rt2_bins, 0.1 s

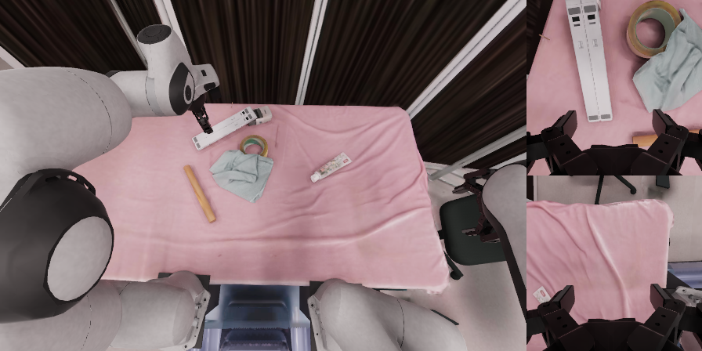R 237 -466 317, 2 -1 -100, -100 -1 -2, 85. L 538 203 193, 6 -8 -99, -90 -44 -2, 85. Camera 91 -7 858, 36 1 -93, 5 -100 0

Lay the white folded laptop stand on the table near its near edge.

0 124 123 128 128 128 128 0 135 126 122 127 127 132 0
